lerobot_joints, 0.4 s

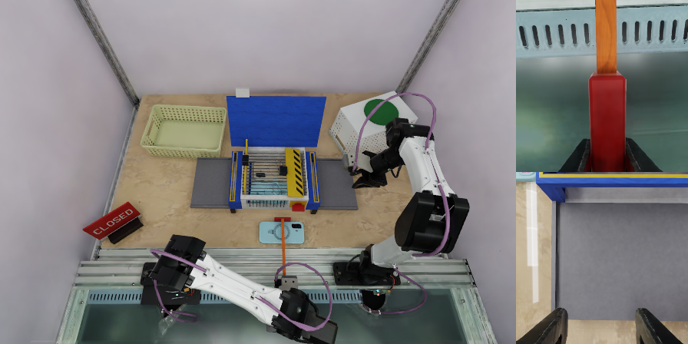R joints -10 88 75 -81 -27 -100, 258 -270 156, 1 45 -89, 100 -1 1, 39. L joints -112 110 89 -68 -4 -111, -125 -40 87, 6 -4 -100, -2 -100 4, 16. Camera -166 25 949, 50 1 -87, 0 -100 -1
{"right_j1.pos": -9.8, "right_j2.pos": 87.6, "right_j3.pos": 74.5, "right_j4.pos": -80.5, "right_j5.pos": -26.6, "right_j6.pos": -99.8, "right_grip.pos": 44, "left_j1.pos": -112.3, "left_j2.pos": 110.5, "left_j3.pos": 89.1, "left_j4.pos": -67.7, "left_j5.pos": -4.0, "left_j6.pos": -110.7, "left_grip.pos": 18}

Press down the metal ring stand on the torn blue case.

{"right_j1.pos": -9.8, "right_j2.pos": 87.6, "right_j3.pos": 74.5, "right_j4.pos": -80.5, "right_j5.pos": -26.6, "right_j6.pos": -99.8, "right_grip.pos": 45, "left_j1.pos": -112.9, "left_j2.pos": 112.2, "left_j3.pos": 90.3, "left_j4.pos": -68.7, "left_j5.pos": -2.2, "left_j6.pos": -111.7, "left_grip.pos": 0}
